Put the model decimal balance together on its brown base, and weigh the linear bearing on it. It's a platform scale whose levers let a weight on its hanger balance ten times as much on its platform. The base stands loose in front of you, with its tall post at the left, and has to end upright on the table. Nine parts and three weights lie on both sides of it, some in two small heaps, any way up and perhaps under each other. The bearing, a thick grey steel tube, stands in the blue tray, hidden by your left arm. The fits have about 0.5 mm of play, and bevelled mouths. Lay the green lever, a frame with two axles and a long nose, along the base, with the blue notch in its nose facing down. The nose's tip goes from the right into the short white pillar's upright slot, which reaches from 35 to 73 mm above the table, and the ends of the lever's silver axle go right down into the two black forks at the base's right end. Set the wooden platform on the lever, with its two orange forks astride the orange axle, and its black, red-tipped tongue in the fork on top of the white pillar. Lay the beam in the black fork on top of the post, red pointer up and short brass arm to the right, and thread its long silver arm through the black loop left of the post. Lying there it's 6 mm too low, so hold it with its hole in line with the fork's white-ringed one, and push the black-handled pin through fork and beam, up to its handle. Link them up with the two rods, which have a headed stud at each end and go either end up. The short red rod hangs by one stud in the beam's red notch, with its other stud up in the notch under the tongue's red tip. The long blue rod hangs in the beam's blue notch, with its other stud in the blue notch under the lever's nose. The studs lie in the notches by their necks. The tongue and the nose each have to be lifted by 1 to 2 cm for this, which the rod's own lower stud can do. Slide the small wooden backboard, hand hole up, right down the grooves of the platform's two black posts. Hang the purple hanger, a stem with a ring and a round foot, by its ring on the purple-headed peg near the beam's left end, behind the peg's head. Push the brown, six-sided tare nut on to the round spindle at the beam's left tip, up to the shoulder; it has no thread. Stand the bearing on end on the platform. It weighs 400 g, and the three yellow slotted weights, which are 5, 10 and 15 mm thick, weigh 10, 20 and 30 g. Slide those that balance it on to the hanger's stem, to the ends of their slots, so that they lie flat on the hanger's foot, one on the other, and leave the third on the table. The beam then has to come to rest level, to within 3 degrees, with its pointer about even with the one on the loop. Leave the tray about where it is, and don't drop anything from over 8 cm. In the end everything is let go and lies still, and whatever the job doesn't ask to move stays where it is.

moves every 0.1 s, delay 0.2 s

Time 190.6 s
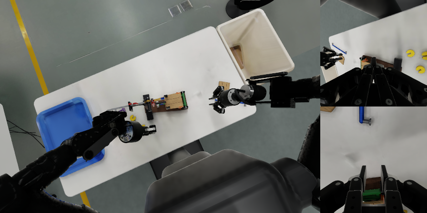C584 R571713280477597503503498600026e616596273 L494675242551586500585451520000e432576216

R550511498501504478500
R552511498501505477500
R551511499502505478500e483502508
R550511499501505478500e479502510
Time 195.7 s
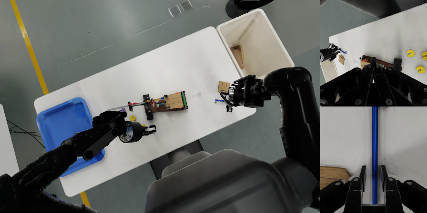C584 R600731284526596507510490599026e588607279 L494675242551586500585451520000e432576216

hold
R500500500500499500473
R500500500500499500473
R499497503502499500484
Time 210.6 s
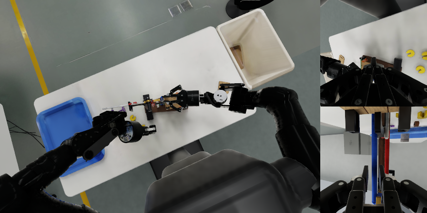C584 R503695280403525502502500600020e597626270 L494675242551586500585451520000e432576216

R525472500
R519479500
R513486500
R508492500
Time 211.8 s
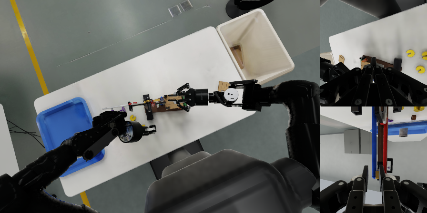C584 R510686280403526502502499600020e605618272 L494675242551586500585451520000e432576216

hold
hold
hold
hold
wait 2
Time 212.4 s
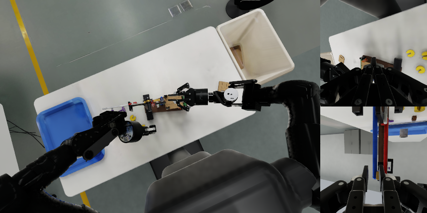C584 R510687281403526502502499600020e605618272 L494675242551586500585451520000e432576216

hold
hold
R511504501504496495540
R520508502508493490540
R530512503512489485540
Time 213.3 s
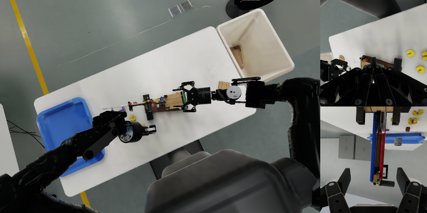C584 R516690280407536496493491599080e606613274 L494675242551586500585451520000e432576216

R546518508519484477500
R546518508519484477500
R547518508519484477500
R547517509519483477500
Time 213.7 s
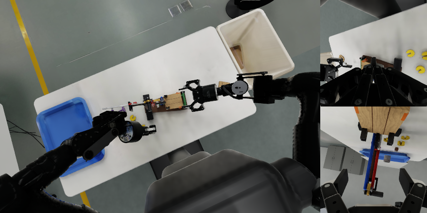C584 R526694281415552491478480595081e608606275 L494675242551586500585451520000e432576216

R547517509519483477500
R547517509520483477500
R547517509520483477500
R547517510520483477500
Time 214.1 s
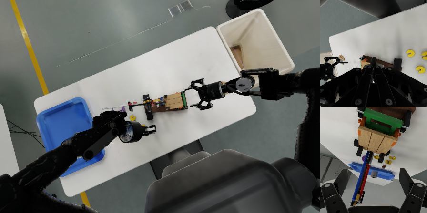C584 R537699282429569489459471587081e609600276 L494675242551586500585451520000e432576216

R547516510520484477500e504480500
R547516510520484477500e503481500
R547516510520484477500
R547516510520483477500
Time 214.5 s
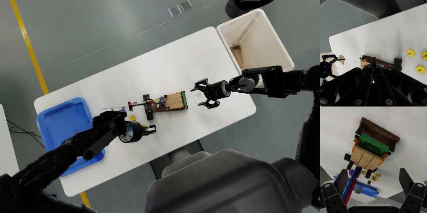C584 R546703284441580491445468578081e609596277 L494675242551586500585451520000e432576216

R547516511520483477500
R547515511520483477500
R546515511520483478500
R546515511519483478500
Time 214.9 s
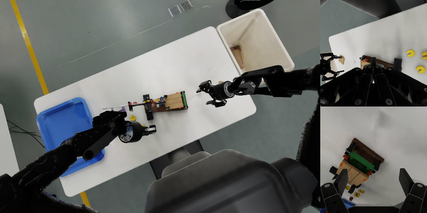C584 R557707285457590497431469565081e608593277 L494675242551586500585451520000e432576216

R545515510519482478500
R545515510519482478500
R544514510520482477500
R544514511520482478500
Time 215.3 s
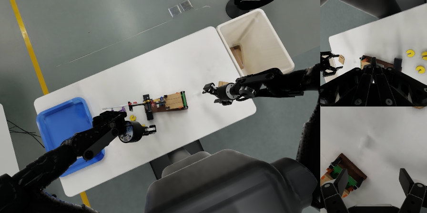C584 R569712287475597507417475549081e606591278 L494675242551586500585451520000e432576216

R544514511520482478500
R542513511519483479500
R538512509517485481500
R534511507515486483500
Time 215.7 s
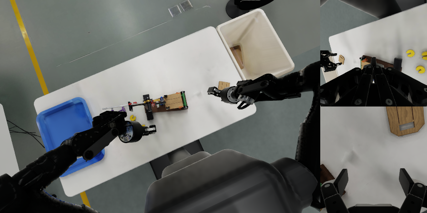C584 R577715289488598518409482536081e603592279 L494675242551586500585451520000e432576216

R525508505511490487500
R521506505510491489500
R518505504508492491500
R516505503507493492500
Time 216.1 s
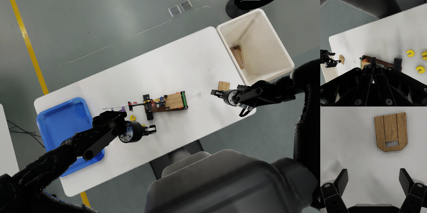C584 R585718291499596528404491526081e599595279 L494675242551586500585451520000e432576216

R514504503506494493500
R513504503505495493500
R512503502505495494500
R511503502505496494500
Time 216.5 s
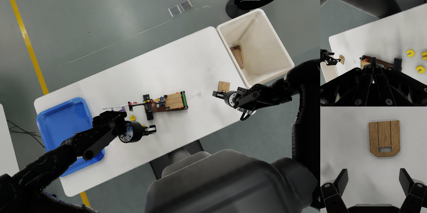C584 R588719291502594533402495521081e597597279 L494675242551586500585451520000e432576216

R510503503505496495500
R508502503504497496500
R506501503503497497500
R504500502502498498500
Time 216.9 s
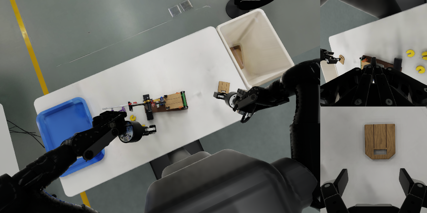C584 R590719292505593535402498518081e596599280 L494675242551586500585451520000e432576216

R503500502
R502500502
R501500502
hold
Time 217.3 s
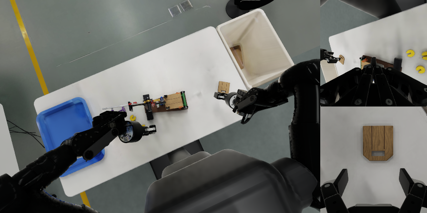C584 R591720292506593537402499517081e595599280 L494675242551586500585451520000e432576216

hold
hold
hold
hold
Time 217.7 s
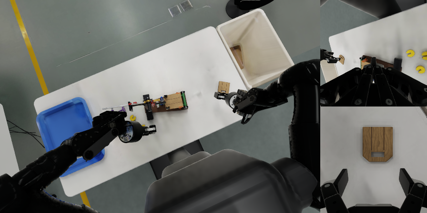C584 R591720293506592538401500517081e595600279 L494675242551586500585451520000e432576216

hold
R505505511
R509510522
R509511522
R510515525
R510517524
R510518522
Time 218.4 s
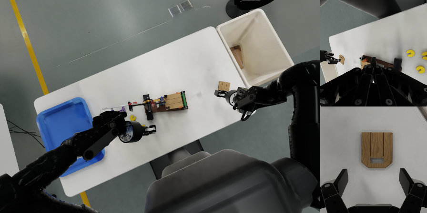C584 R593721297506592538401500517081e595601279 L494675242551586500585451520000e432576216

R506519517
R503519512
R502518508
R501516506
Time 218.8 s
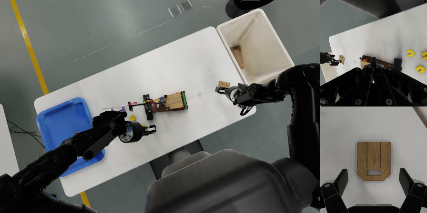C584 R595726302506592538401500517081e595604279 L494675242551586500585451520000e432576216

R500512503
R500511502
R499510501
R499510501
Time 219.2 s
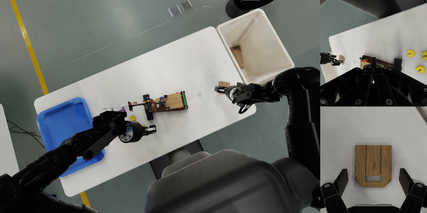C584 R595729303506592538401500516081e595607278 L494675242551586500585451520000e432576216

R499509501
R499509501
R499507500
R499505500
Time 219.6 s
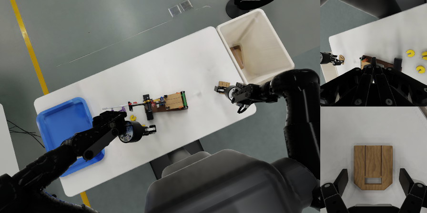C584 R595731303506592538401500516081e595609278 L494675242551586500585451520000e432576216

R498503499
R498502499
R498502499
R499501499
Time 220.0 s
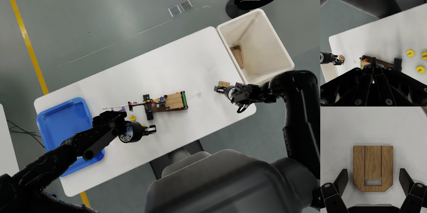C584 R595732303506592538401500516081e595610277 L494675242551586500585451520000e432576216

hold
hold
R499500500500500500460
R500500500500500500460
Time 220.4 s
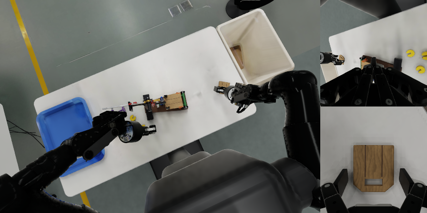C584 R595732303506593537401500517075e595610277 L494675242551586500585451520000e432576216

R500500500500500500460
R500500500500500500460
R500500500500500500460
R500500500500500500460
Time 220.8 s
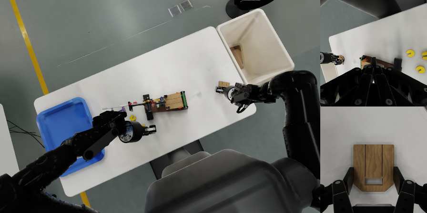C584 R595732303506593537401500517063e595610277 L494675242551586500585451520000e432576216

R500494500
R500488500
R500477500
R501468503
R502460504
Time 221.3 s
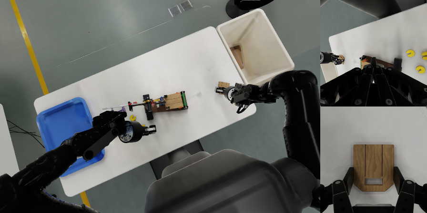C584 R594730302506593536401499517063e595607278 L494675242551586500585451520000e432576216

R502456503
R502463503
R502473502
R501482502
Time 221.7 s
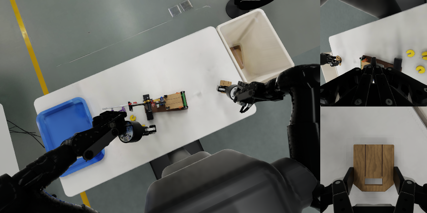C584 R595722303506593537401499517063e596601279 L494675242551586500585451520000e432576216

R501488502
R501492502
R501494502
R501496502
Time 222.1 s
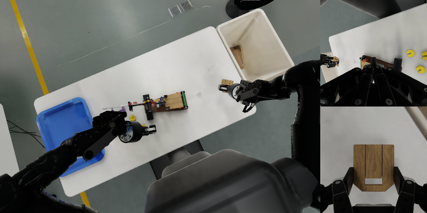C584 R595719302506593537401499517063e597597280 L494675242551586500585451520000e432576216

R501498502
hold
hold
hold
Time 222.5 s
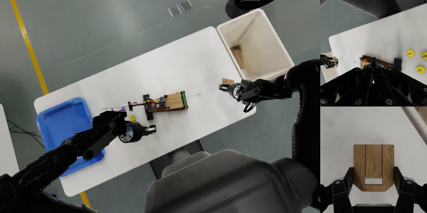C584 R595718303506593537401500517063e597596280 L494675242551586500585451520000e432576216

hold
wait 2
R500502499
R500502498
R499502498
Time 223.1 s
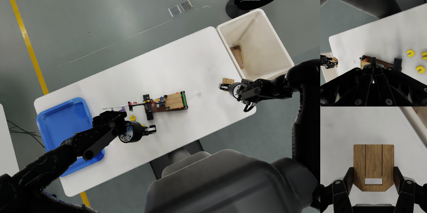C584 R595718304506592538401500517063e597596280 L494675242551586500585451520000e432576216

R498501498
R498500498
hold
hold
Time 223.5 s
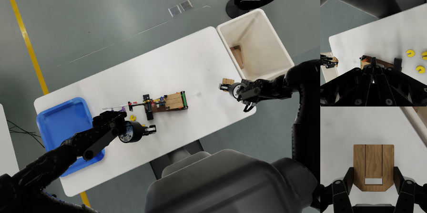C584 R595718303506593537401500517063e597597280 L494675242551586500585451520000e432576216

hold
hold
hold
R500499502
R500499502
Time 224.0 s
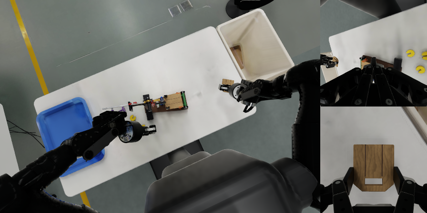C584 R595718302506593537401500517063e597596280 L494675242551586500585451520000e432576216

R488496499496504505490
R476493496491508509490
R465490492487511514490
R458488489484514517490
R453486488482515518490
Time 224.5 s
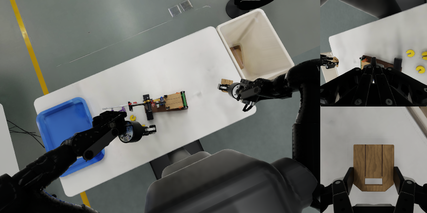C584 R591718302503594533402496520063e598595280 L494675242551586500585451520000e432576216

R449485487481516520490
R447484487480516520490
R445484487480517521490
R445483487480517521490
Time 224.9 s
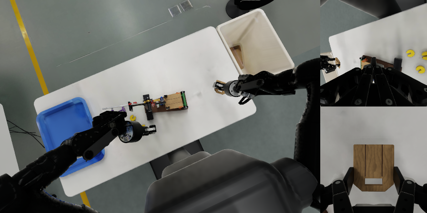C584 R580715298492598518407486534063e600591279 L494675242551586500585451520000e432576216

R444483487479517522490
R444482487479517522490
R443482487479517522490
R444483486479517522490
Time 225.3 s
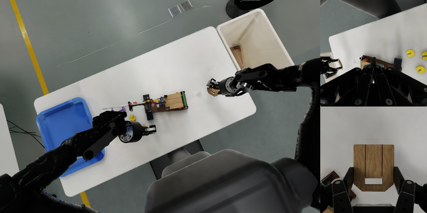C584 R569712295479598506414479547063e601591279 L494675242551586500585451520000e432576216

R445483486479517522490
R445483486479517522490
R445483486479517522490
R445483486479517522490
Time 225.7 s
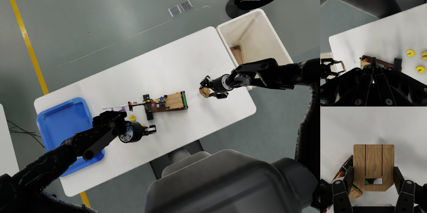C584 R557708292464593494425475562063e602593279 L494675242551586500585451520000e432576216

R444484485479517522490
R444484486479517522490
R445484486479517522490
R445483486479517522490
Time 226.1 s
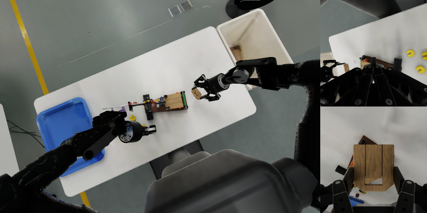C584 R543704288446583485440475576063e602597278 L494675242551586500585451520000e432576216

R445483486479517522490
R445483486479517522490
R446483487479517522490
R446483487479518522490
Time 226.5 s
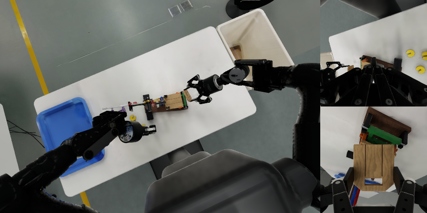C584 R532701285433572481453479586063e601602278 L494675242551586500585451520000e432576216

R448484487479517521490
R458487490483514517490
R463490491485512516490
R467492492487511514490
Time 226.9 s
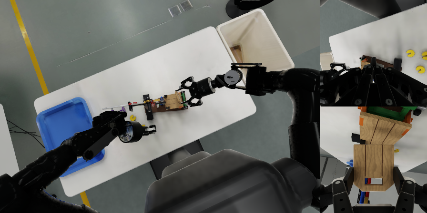C584 R520697282421557480468487594063e600608277 L494675242551586500585451520000e432576216

R471493492488510513490
R474494493489509511490
R480496494491507509490
R485500495493505506490
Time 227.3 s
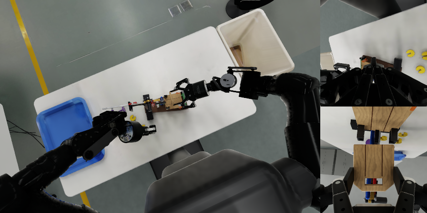C584 R512695281413546482477494597063e599614275 L494675242551586500585451520000e432576216

R490504496495503505490
R493507497497502503490
R495508497497502503490
R496509498498501502490
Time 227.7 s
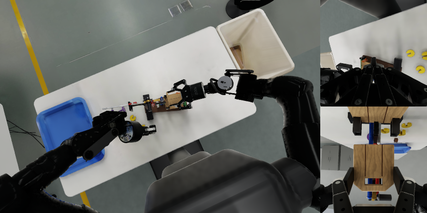C584 R509695280411542483480498598063e598617274 L494675242551586500585451520000e432576216

R497509498
R498509498
R498507498
R499505498
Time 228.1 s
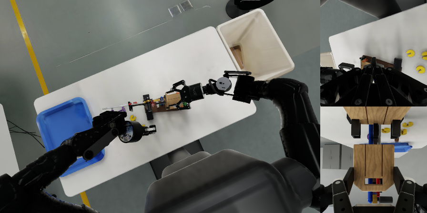C584 R508697280410541483481498598063e596619274 L494675242551586500585451520000e432576216

R500504498
R500503498
R500502498
R500501498
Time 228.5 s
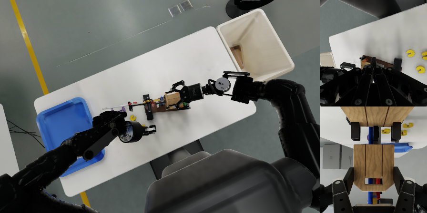C584 R508697280410541483481499598063e596621273 L494675242551586500585451520000e432576216

hold
hold
hold
hold
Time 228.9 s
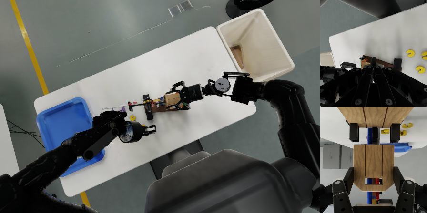C584 R508698279410541483481499598063e596621273 L494675242551586500585451520000e432576216

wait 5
R501500502
R501500502
R501500502
R501502502500501500490
R502505501
R502508501
R502511500
R500512498
R500513497
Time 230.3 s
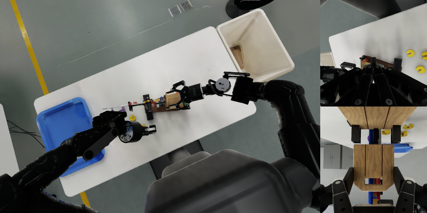C584 R509699280410541484482498598063e595622272 L494675242551586500585451520000e432576216

R499514497
R500515497
R501515498
R502517499
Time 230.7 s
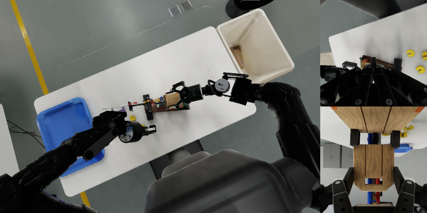C584 R508700280410539483481498598063e594624271 L494675242551586500585451520000e432576216

R503518499
R505520500499502497490
R505518501
R505517501500501497490
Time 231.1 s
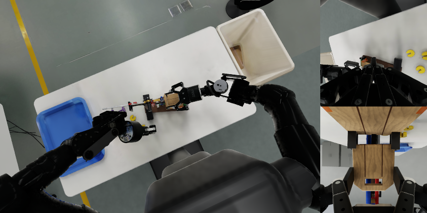C584 R507701279409538483481498598063e593626270 L494675242551586500585451520000e432576216

R506516501499502497490
R506516501499502496490
R506516501499502496490
R506516501499502496490
